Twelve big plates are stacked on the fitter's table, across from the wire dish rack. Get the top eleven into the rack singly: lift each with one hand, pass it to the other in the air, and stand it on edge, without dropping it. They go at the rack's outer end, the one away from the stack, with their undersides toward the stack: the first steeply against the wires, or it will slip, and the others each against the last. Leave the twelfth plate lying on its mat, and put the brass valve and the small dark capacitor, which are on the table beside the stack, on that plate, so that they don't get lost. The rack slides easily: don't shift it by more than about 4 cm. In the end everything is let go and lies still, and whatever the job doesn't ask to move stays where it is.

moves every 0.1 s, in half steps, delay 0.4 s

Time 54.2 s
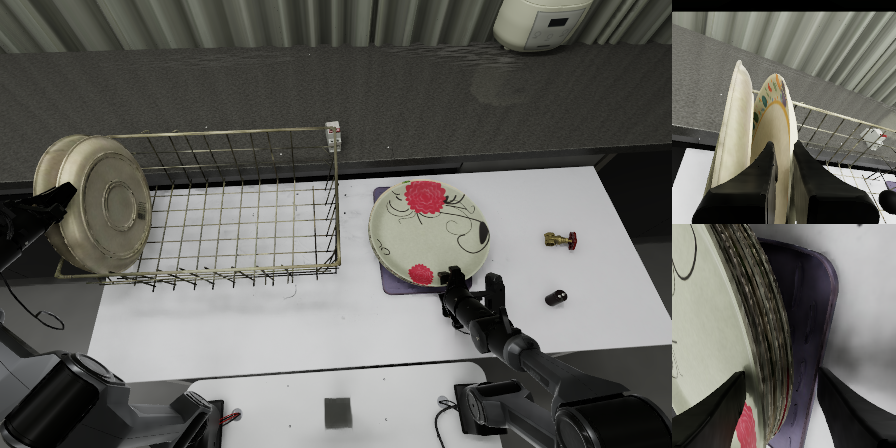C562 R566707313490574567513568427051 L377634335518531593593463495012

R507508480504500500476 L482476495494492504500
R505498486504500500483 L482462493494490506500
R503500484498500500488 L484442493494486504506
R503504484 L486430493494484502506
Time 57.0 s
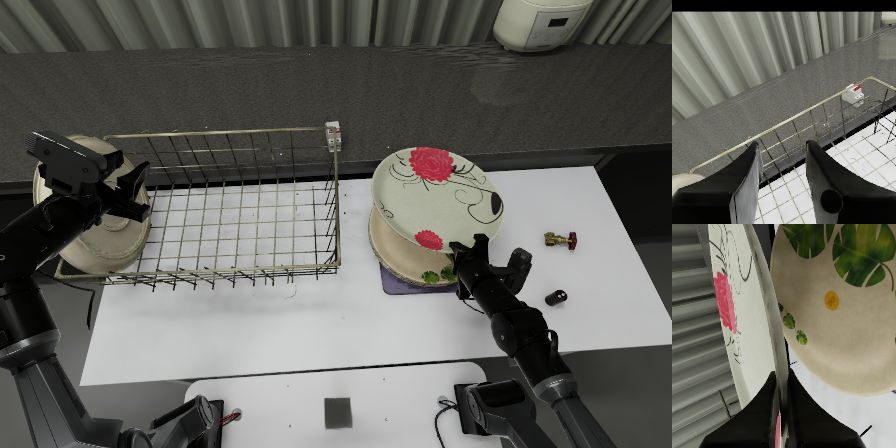C562 R561665324482549585493586449002 L426610330522536591587534465035

R440382541524478503498 L532516507511506531500
R436388539522478503498 L532516507513506531500
R430394537520476503498 L532516509513506531500
R428398535520476503498 L532514509515506531500
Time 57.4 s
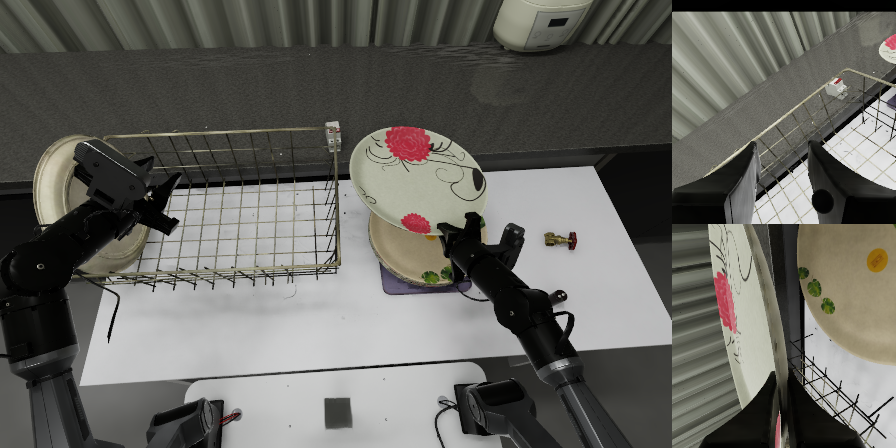C562 R551654329468546583499587451002 L438612328527537589578546457041

R426402535518474503498 L534514512515506531506
R422406532518472505498 L534514512517506531506
R425408531518474507498 L532510511517506529500
R421412528518474507498 L532510511519506529500
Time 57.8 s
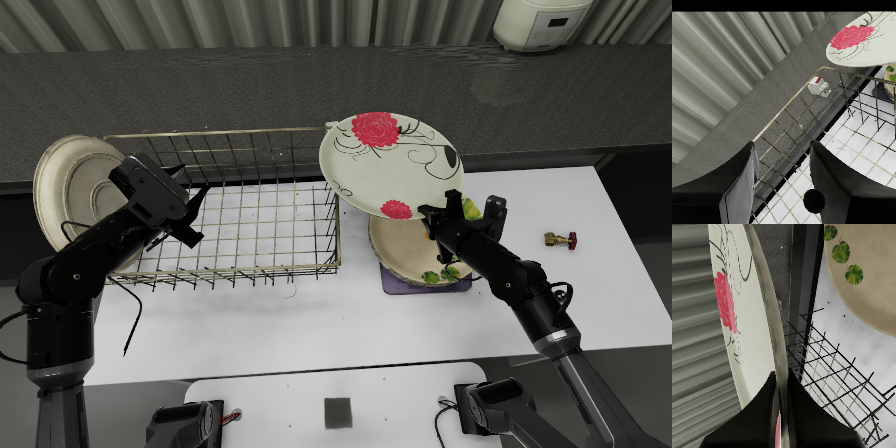C562 R540647334456547577509587452002 L448615326533539586565556449041

R417414528516474509498 L535508512521508529500
R421416524516474509498 L533508514521508527500
R419420522514474511498 L535506514523508525507
R417422522514474511498 L537506512523510525507
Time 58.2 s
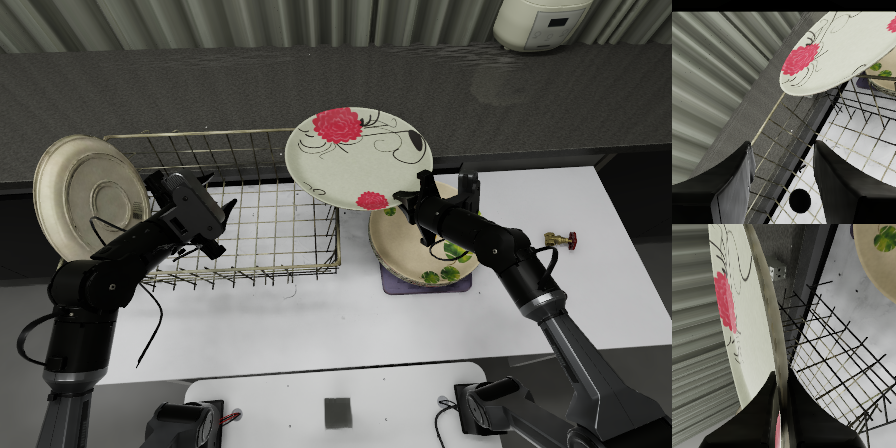C562 R527643339445550567520586452002 L458619323537541583551566444046

R419422518513474513498 L535504512525510525500
R442420509515482515498 L519496517523504519500
R450420506515486517498 L515492519521502515500
R454418504515488517498 L513490521521500513500
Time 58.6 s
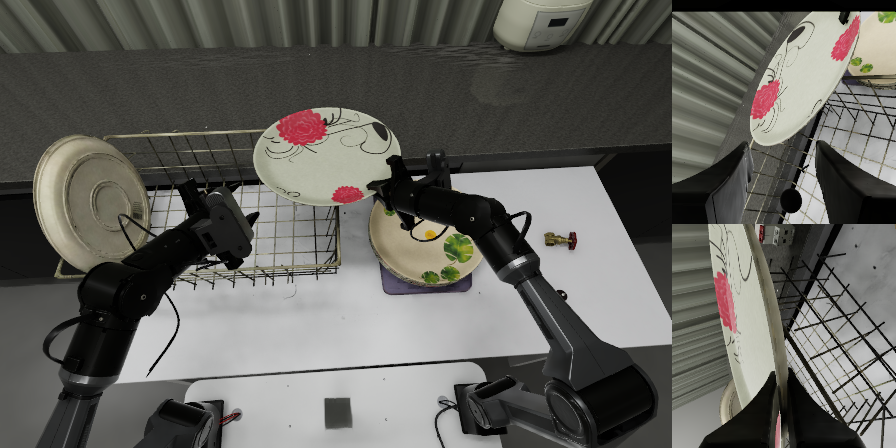C562 R514643344437554556530583454002 L467624321542543580536573442053

R454416502515488517498 L513492521521502513500
R458414498513490517498 L511492523521500513500
R464416496513492519498 L509492522521500513500
R470418493511492519498 L507490524522498511500
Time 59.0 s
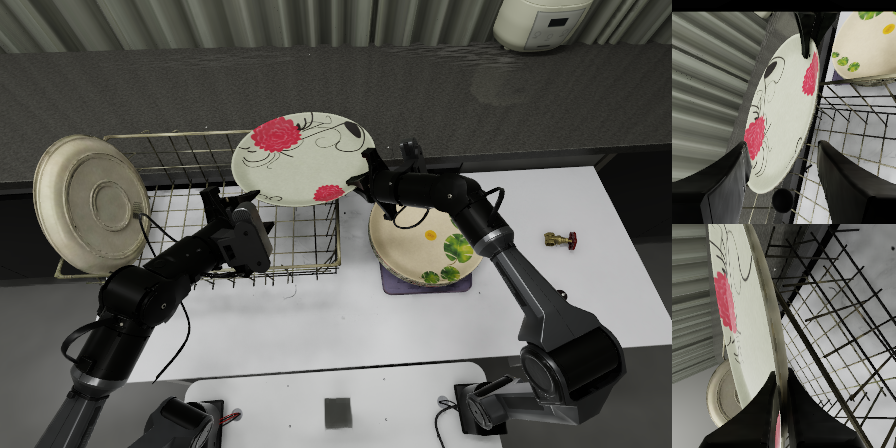C562 R506645347432556547536582455002 L473626319544544578526577442053

R474420491511494519498 L505490526520498509500
R472420489511494519498 L507488526520498509500
R473422487511492517498 L507488526520500509500
R473422487511492517498 L507490526520500509500
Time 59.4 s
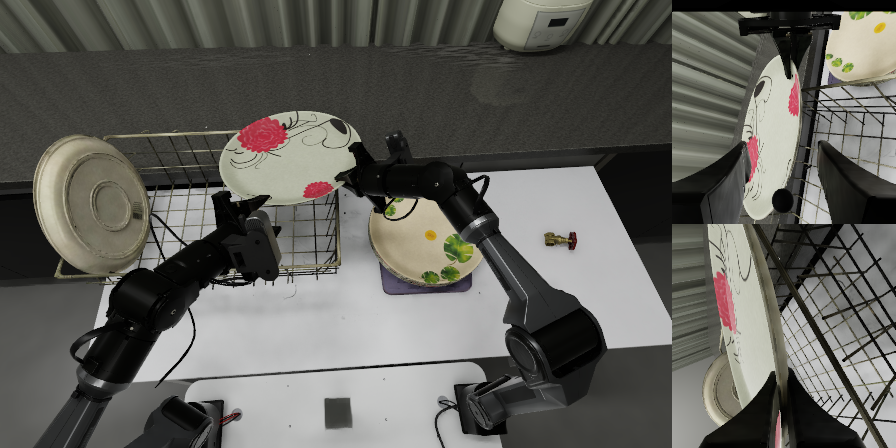C562 R501645349430557544539581457002 L475627318545545577520579442053

R479422483511494519498 L503488528520498507500
R483422479511496519498 L501488528520498507500
R487420479511496519498 L499486530520496507500
R487420479511498519498 L499486530520496507500
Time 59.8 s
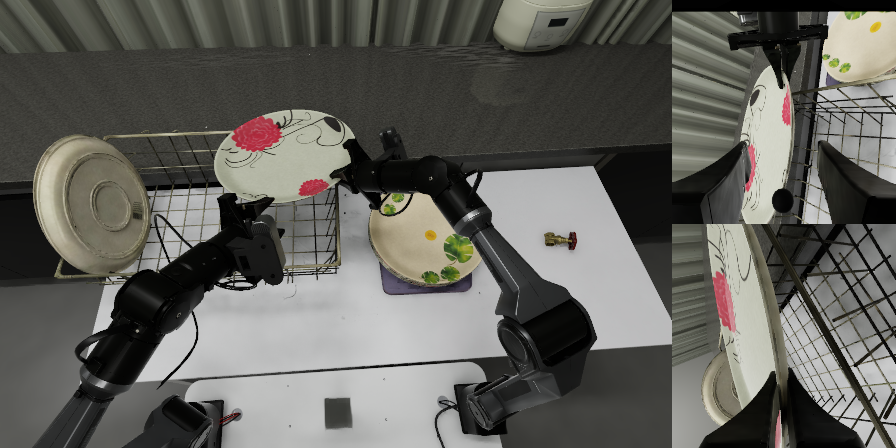C562 R499646351429557542540581457002 L477628317546545577518580443053

R487420479511498519498 L497486530520496507500
R487420479511498519498 L497486530518496505500
R491424482511498517498 L497484524516496505500
R495434488511500513498 L497484518514496503500
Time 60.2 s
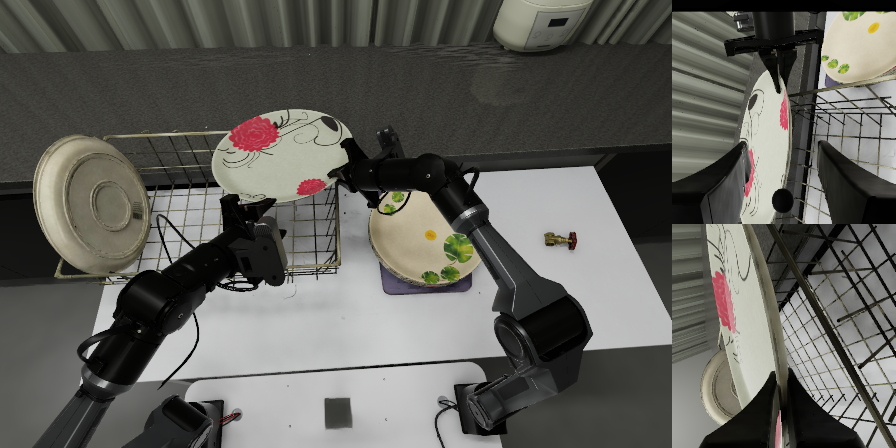C562 R498646351429557541540581458002 L477628317546545577517580443053

R500452496510500508498 L497486512512498503500
R502476502506502504498 L498492506508500502500
R502496504 L500496502
R502504506
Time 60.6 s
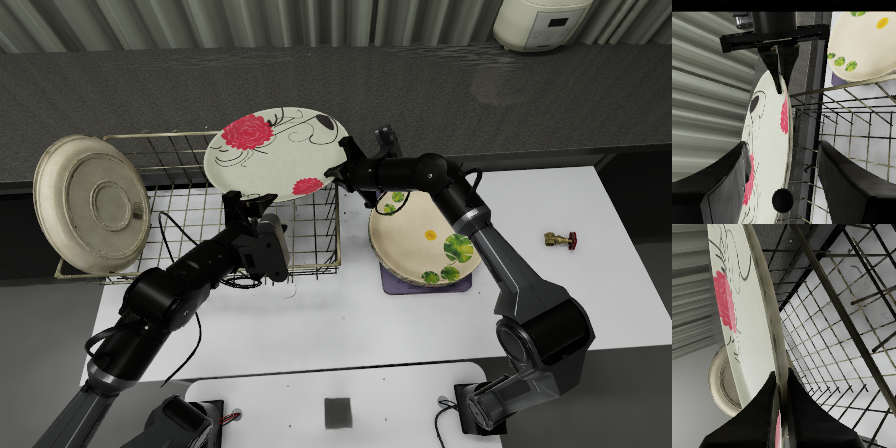C562 R497639348425552541536584460002 L477627320544542580516583447053

R502504506
R502504504
R502506502
R502506502
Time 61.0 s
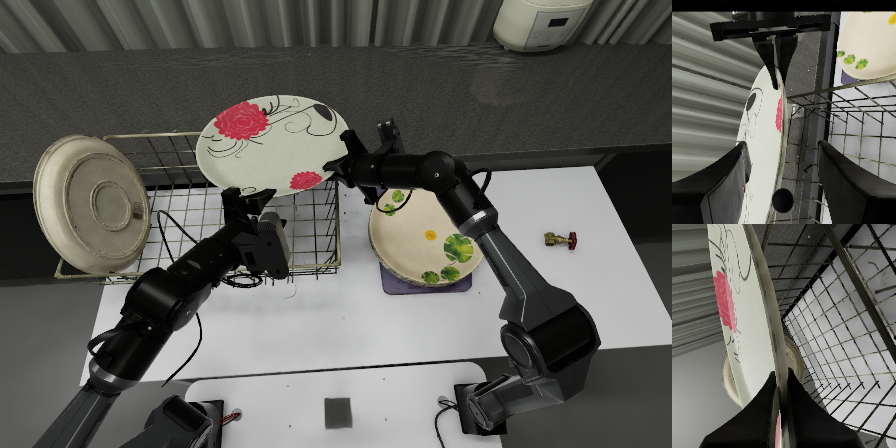C562 R496636348424549542534586462002 L477626321544539581516585450053

R502506502
R500504500
hold
hold
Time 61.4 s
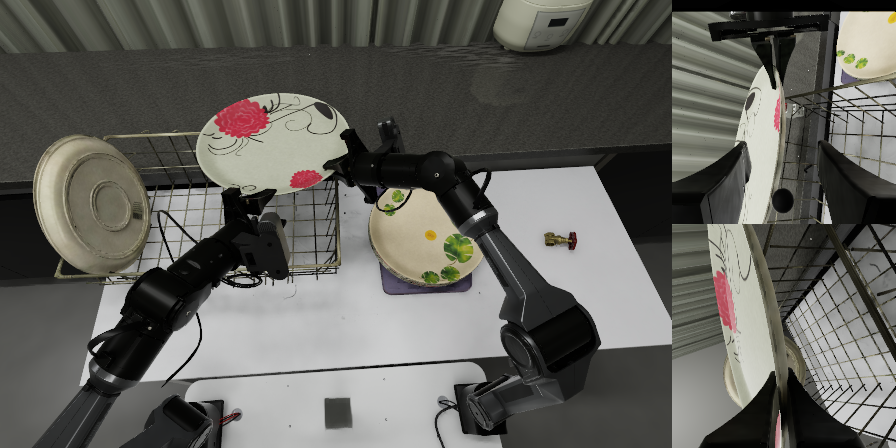C562 R496636348424549543534586462002 L477626321544539581516585450053

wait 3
L513510525498500500490
L528520549498500498490
L533522558498500498494
L535516560500500496489
L535510558502498494489
L526500543502498494485
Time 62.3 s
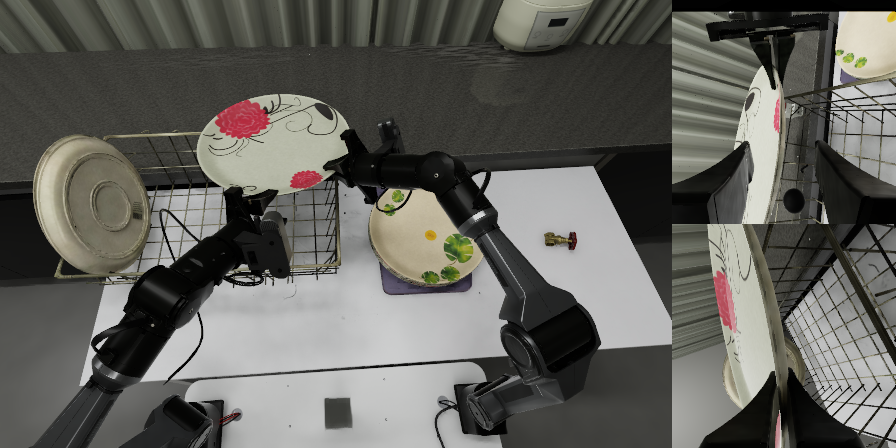C562 R496636348424549543534586462002 L479629324543541580514585449044

L517494529502498494489
L506484510504498494485
L502480502504498494489
L500480498504500494495
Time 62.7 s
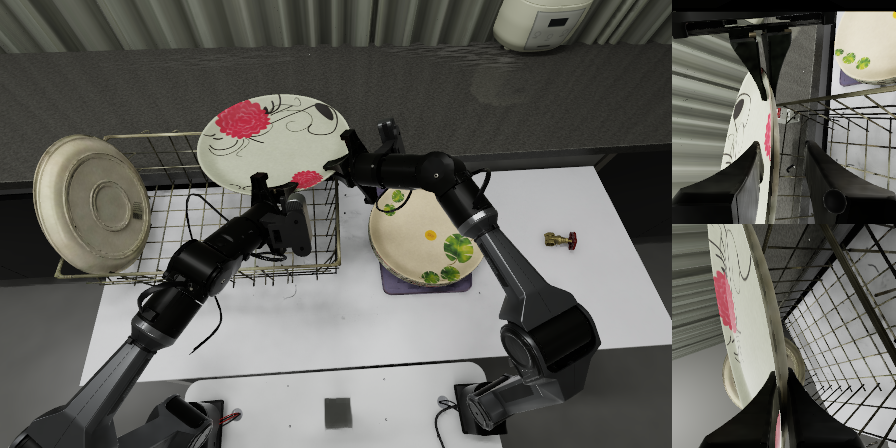C562 R496636348424549543534586462002 L485635334543543579514584447028

L500482496
L500482494
L500482494
L500484494502500494487
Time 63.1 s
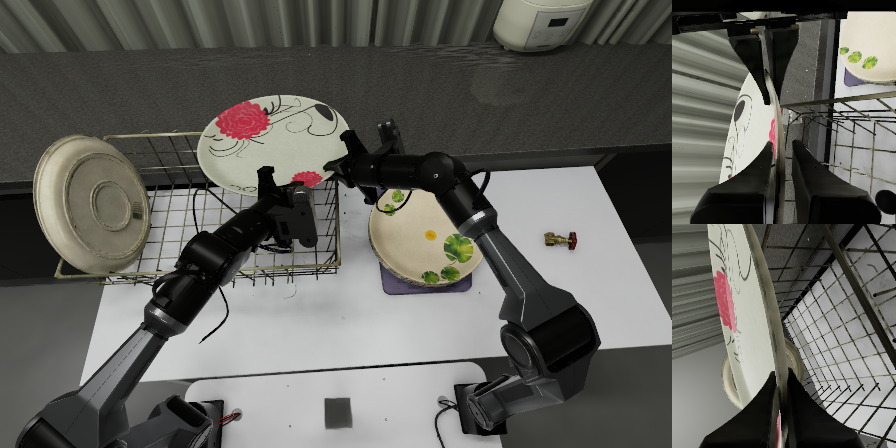C562 R496636348424550543534586462002 L486635336542542580514584448013

L498484496502500496487
R502498502 L500492492
L502494492
L502494494
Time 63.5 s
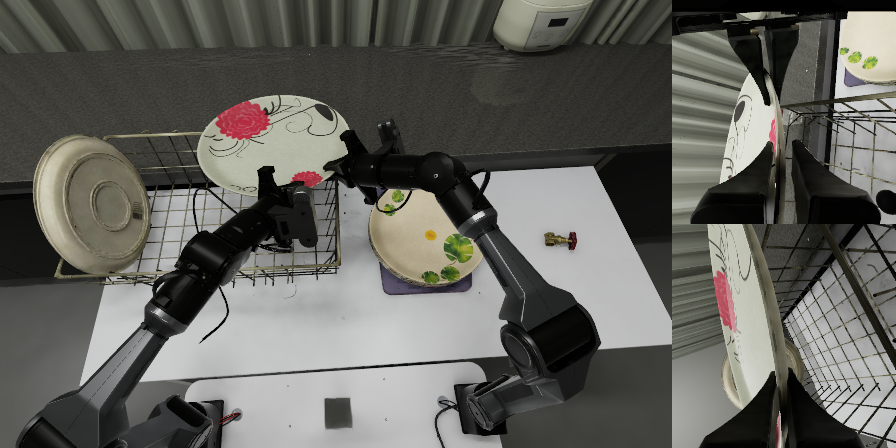C562 R496636348424550542535586462002 L486634336543541580515584449003

R502498502502500500520 L502494494
R500498502502498500520 L502496494
R500502502500498500513 L502496496
R500508500 L500492500
R502508500 L500494502
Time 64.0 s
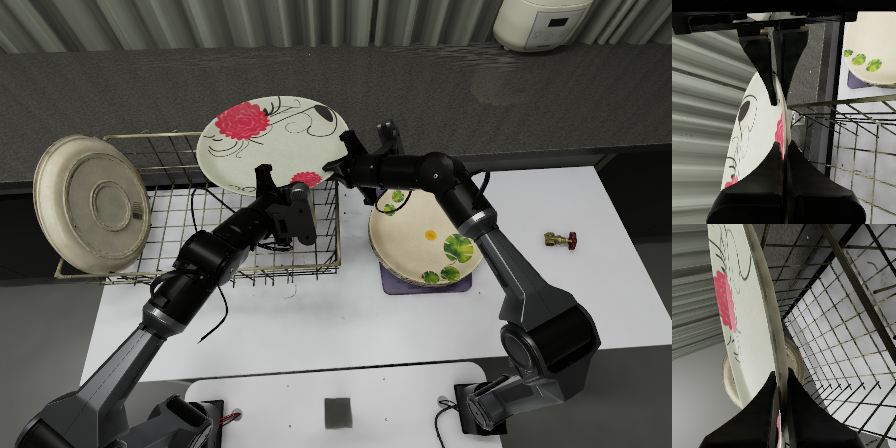C562 R496636348424549543534586462008 L485634336543541580517584448003

R502510500 L500496502
R502510500 L500494502
R525494487498500498505 L500496502
R547480472498500498505 L500496502
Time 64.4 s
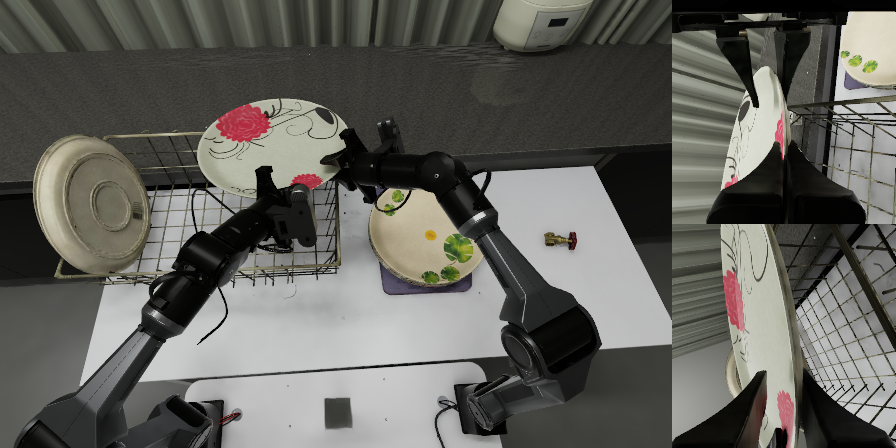C562 R496635348423548543533587463021 L486634335543542580517583447003

R539484472 L498496504
R544480464 L472484503497492484498
R550480458 L448472502493486472498
R556512455492504494506 L430464501490480461498
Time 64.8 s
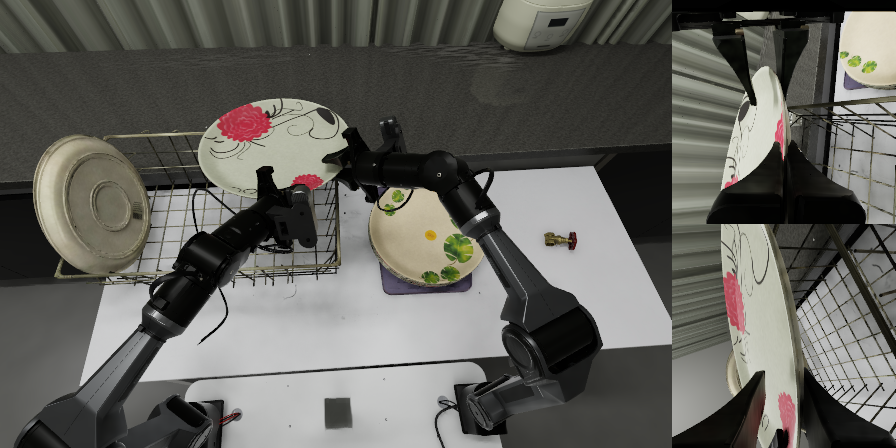C562 R499633348424548544533587463025 L486634335544542580516584447003

R552552456486510489506 L426462499488478459498
R536566468484510489500 L446474498489484469498
R539578478483514487500 L448478496489486469498
R545582478483518485500 L444476495487486467498
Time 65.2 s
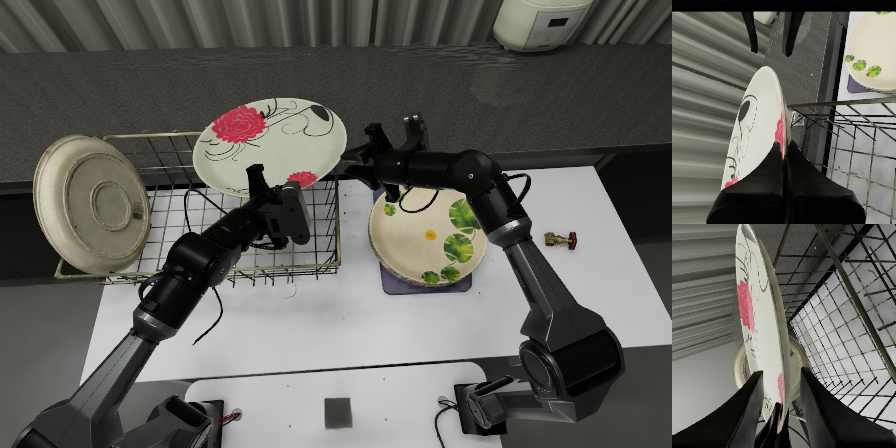C562 R508626343424546546532588464028 L480630335544539581527580447003

R539572484485514487500 L456478494489488471498
R543576482485516487500 L452474494489488467498
R547584480485518487500 L448468492492488462498
R541576482487514487500 L460470492492490466498
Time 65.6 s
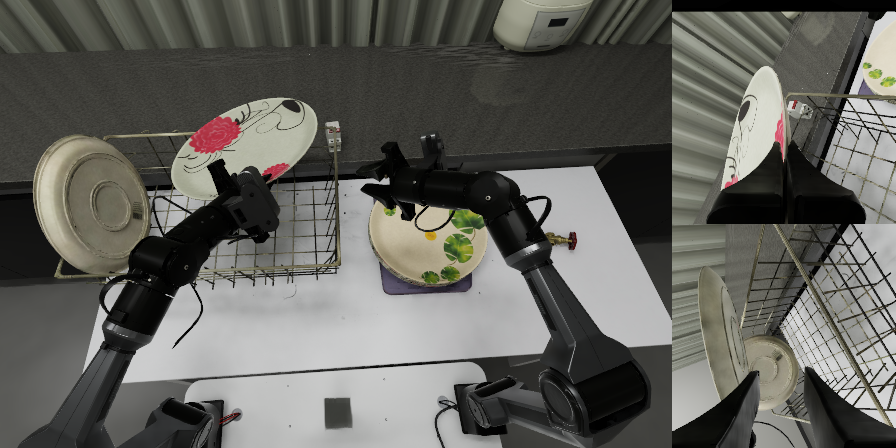C562 R515634337430552549533584457031 L470625334542536583546571446003

R543580482485514487506 L458464490494490464498
R549586480485516485506 L457464488492492460498
R541578484485514487500 L466470488492494464498
R545584482485516485500 L465464488494494462498
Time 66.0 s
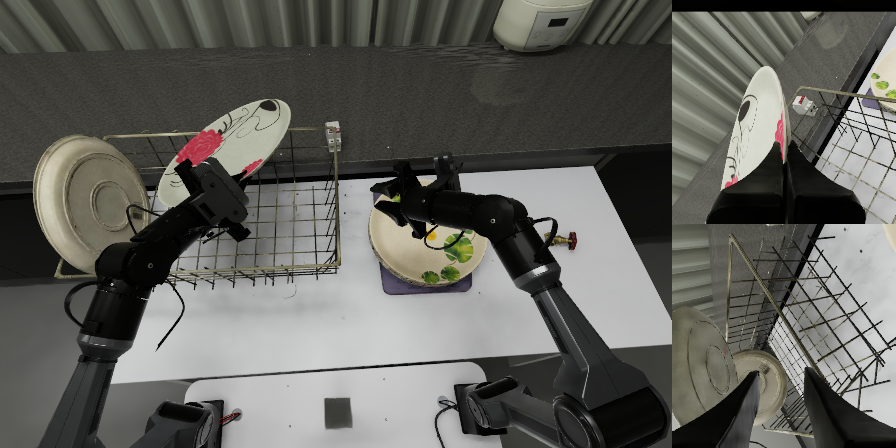C562 R522642334437557552533581451031 L461620333540533586561560448003

R549588480483516485500 L461460488496494458498
R543582482485514485500 L470466489496498462498
R545586480483514485500 L466466492496498460498
R551590478483516485500 L462466492496498456498
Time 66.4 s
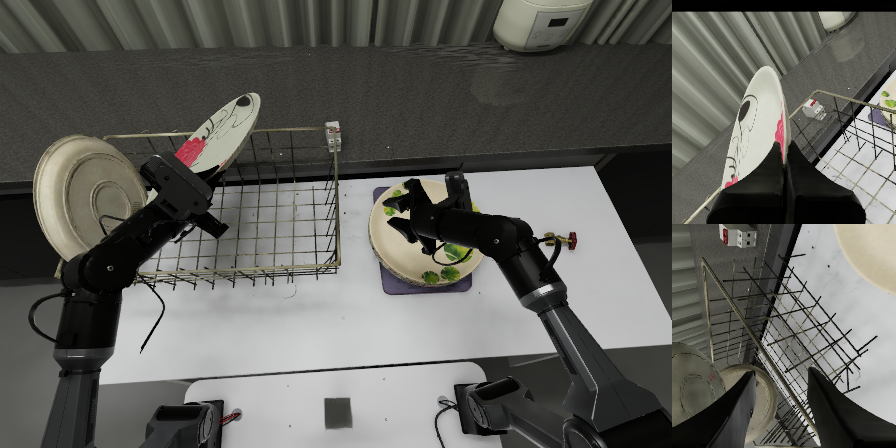C562 R528649330443562554532578446037 L453615332539529588573549452003

R545582482485514485500 L474474493496500460498
R547586478485514485505 L466476496496498456498
R551592476483516483505 L458478500496496452498
R545584480485514485500 L468482501496500456498
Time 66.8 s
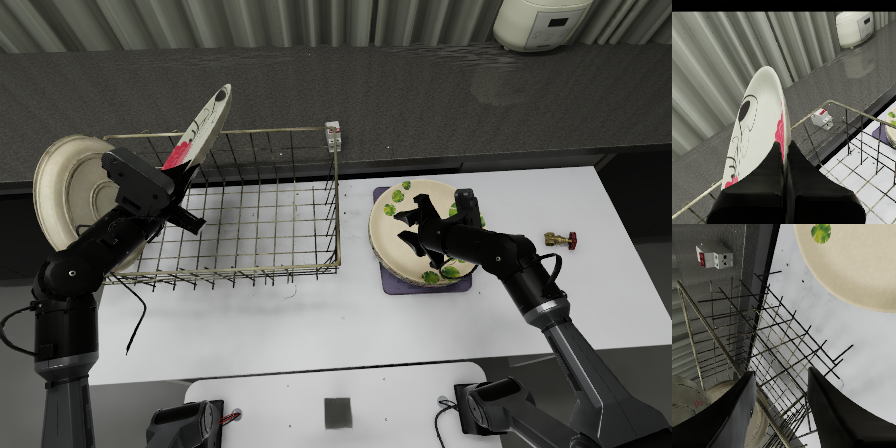C562 R535657327450566556530574440037 L444610330536523590583535458003

R547588478483514483500 L462490506494498454498
R551592474483516483500 L451500510492498450498
R545584476485514485500 L463504512492500454498
R549588474483514483500 L455514516490498453498
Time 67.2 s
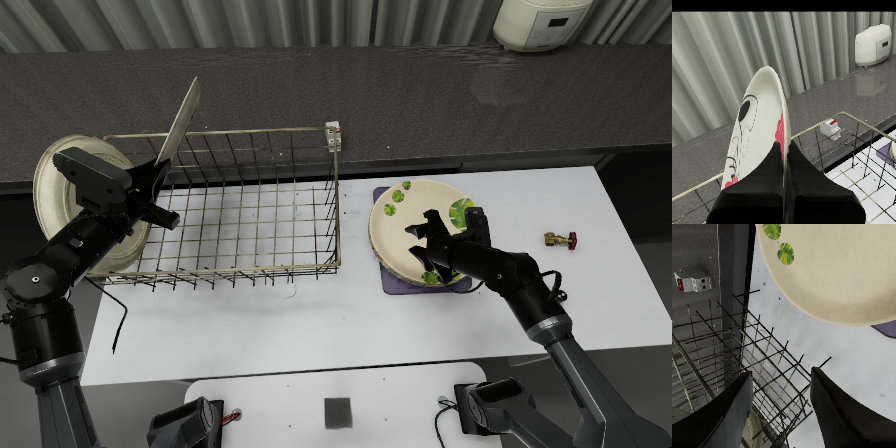C562 R541665323458570557528570434041 L433607329530517594591523466003

R553592474483514483500 L447522520490496449498
R547586476485512483500 L459522518490500451498
R547586474485512483506 L453532518490498451498
R551590472483514481506 L449538518488496449498
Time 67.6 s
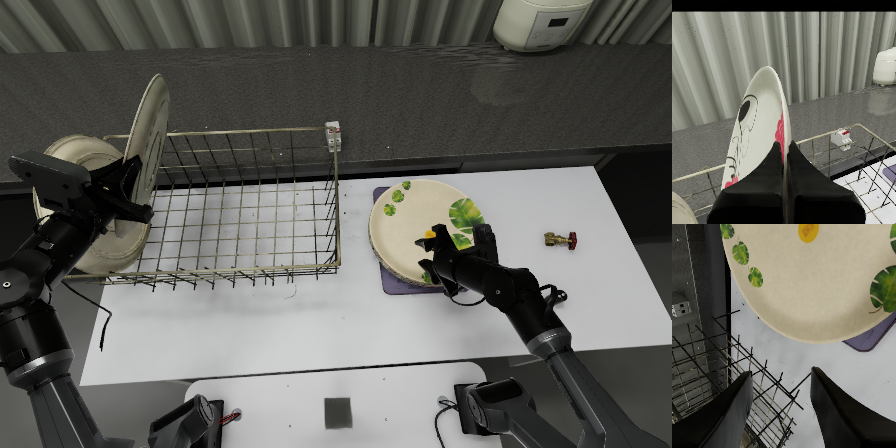C562 R547673320465574558524567430041 L424606330524515596596509474003

R549586474483514483500 L459536516490498451498
R549588476485514483500 L459542514490498451498
R549588478485514483500 L459544514492498452498
R547586478485512483500 L461542514492498454498
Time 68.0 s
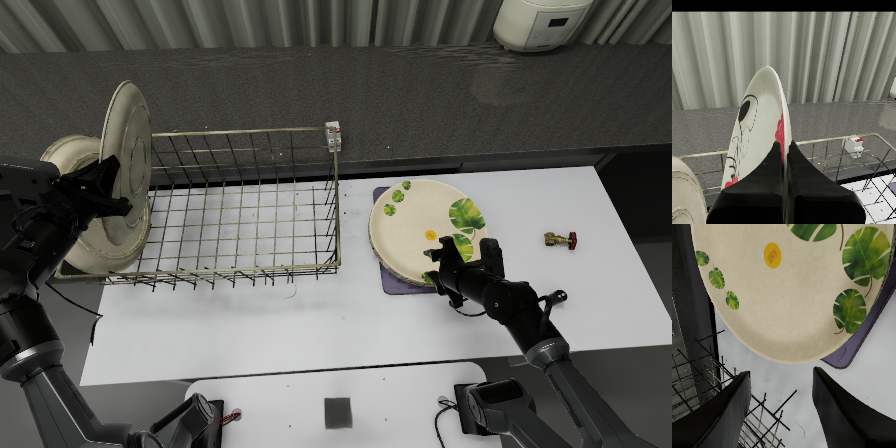C562 R554682317473577558521563425046 L412610332516517597599494485003

R535570482485506485500 L481528511496502460498
R527566489487504485500 L490524510498502464498
R522564495487504485500 L492524508500502466498
R522566497487502487500 L492526508500504466498
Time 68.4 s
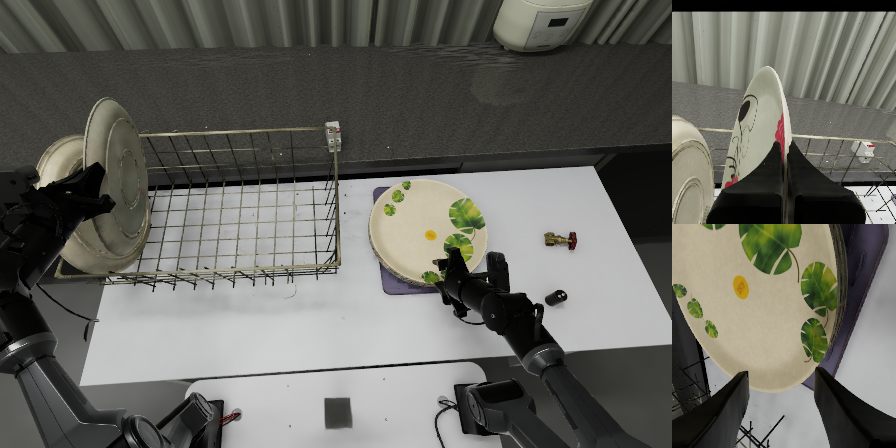C562 R560690315482579559515561422046 L402617333509522597598480495003

R518562497487500487500 L494526510499504468498
R514558493487498487500 L498520508499504468498
R514556491486498489500 L502514508501506470498
R513554489486498489500 L504514506501506472498
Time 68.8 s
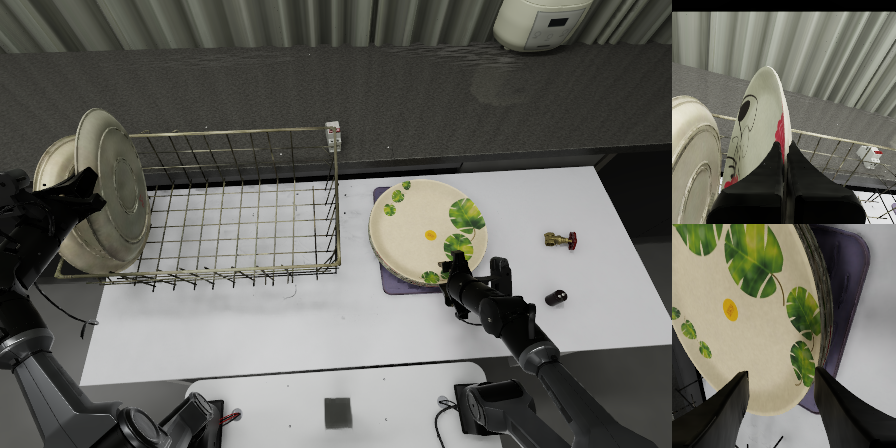C562 R563694316487579559512561422047 L397621333505524597596473501003

R513554489486498489500 L502516506501506472498
R513554489486498489500 L502516506501506472498
R511552484486496489500 L504514506501506474498
R509546482486494489500 L508510506503508478498
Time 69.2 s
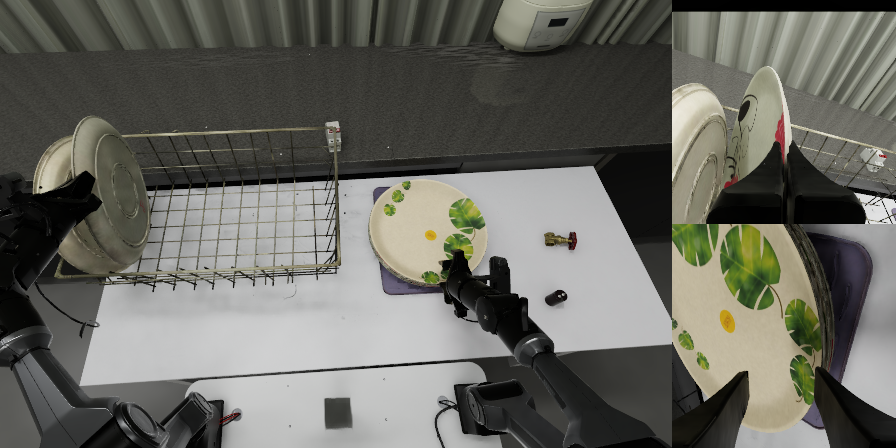C562 R564696318489579560511561422047 L395623334504525597595468505003

R509544480484494489500 L510508504503508480498
R507542480484494489500 L512506505503508480498
R507542480484494489500 L512504505505508480498
R507542480486494489500 L512504505505508480498
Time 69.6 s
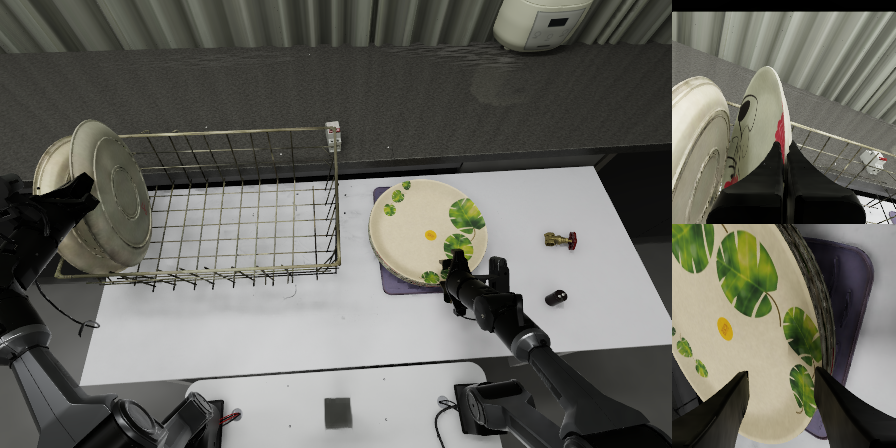C562 R565698319490579560510561422047 L393625334503526596594465507003

R505536482486494491500 L514502505505510482498
R503524486490496496500 L520496505505510486498
R500508494 L520494503504510490499
R500504496 L516494501502506494499
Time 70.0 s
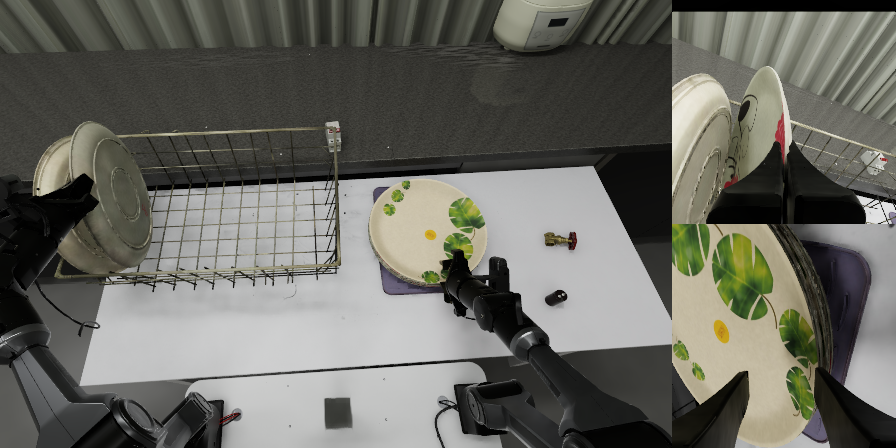C562 R566700318491581558512559420047 L392626334503527596593463508003

R498502496 L510498500
L504500500
hold
hold
